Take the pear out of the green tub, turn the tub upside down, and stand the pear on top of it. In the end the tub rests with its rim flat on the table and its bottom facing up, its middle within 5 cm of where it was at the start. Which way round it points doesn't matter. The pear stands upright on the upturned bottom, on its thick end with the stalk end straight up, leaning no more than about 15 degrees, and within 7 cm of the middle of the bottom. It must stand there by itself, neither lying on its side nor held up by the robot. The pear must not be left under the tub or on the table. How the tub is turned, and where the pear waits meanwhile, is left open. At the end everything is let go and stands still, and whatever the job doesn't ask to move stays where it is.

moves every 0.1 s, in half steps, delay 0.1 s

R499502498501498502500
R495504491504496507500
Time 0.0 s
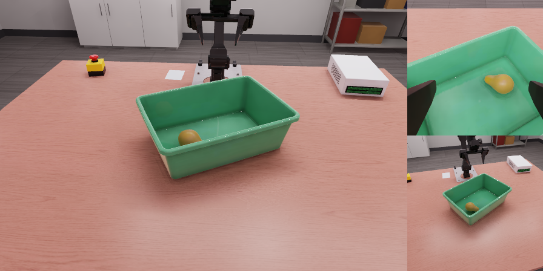C537 R508565445495564423400500506087

R490510482511492515500
R485516475518488523500
R483522468522482528500
R479530463527478531500
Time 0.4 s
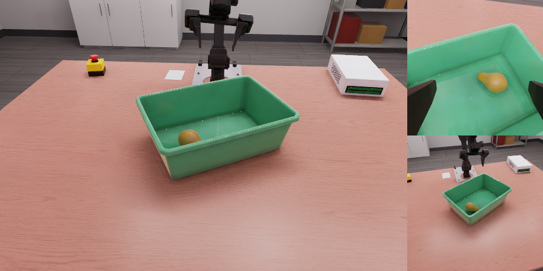C537 R506568441493570429401489499086

R474536460530474534500
R471542457533468535500
R469548458535464535500
R467554458539462533500
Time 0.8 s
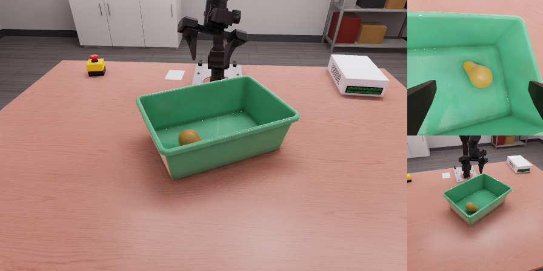C537 R501576433488581443408469475086

R468558460541462533500
R467560465539460529500
R471562470537460523500
R473560475536460520500
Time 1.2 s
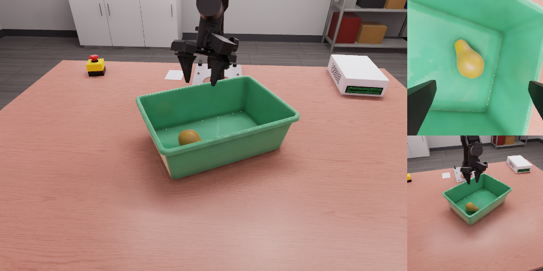C537 R494587425484592463427464442086

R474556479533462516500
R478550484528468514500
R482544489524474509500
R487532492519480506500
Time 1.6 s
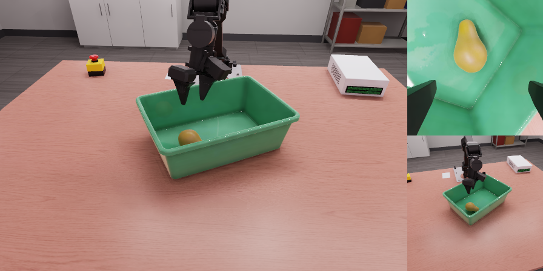C537 R490599421481596480448473419086

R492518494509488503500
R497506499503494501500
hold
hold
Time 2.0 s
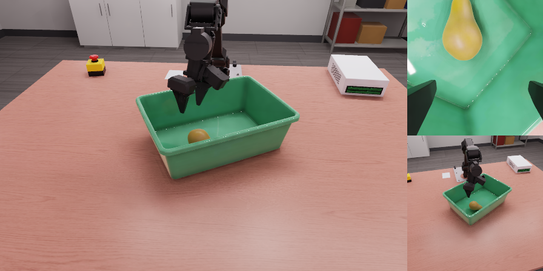C537 R488602421481597485454477414086

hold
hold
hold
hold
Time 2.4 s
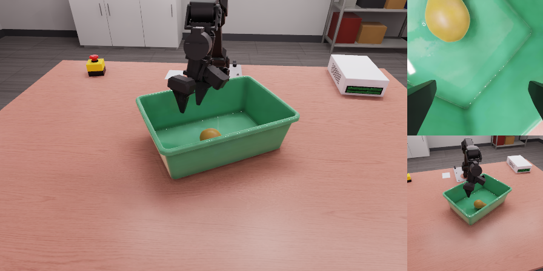C537 R488602421481597484454477414086

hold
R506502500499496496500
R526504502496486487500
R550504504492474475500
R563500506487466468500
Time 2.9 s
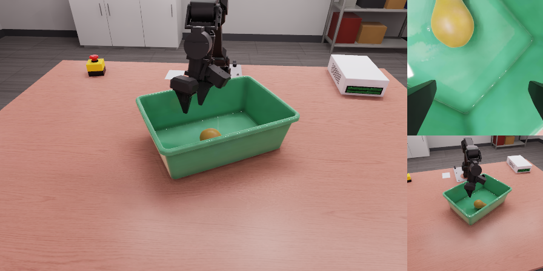C537 R491603421488597481459478412086

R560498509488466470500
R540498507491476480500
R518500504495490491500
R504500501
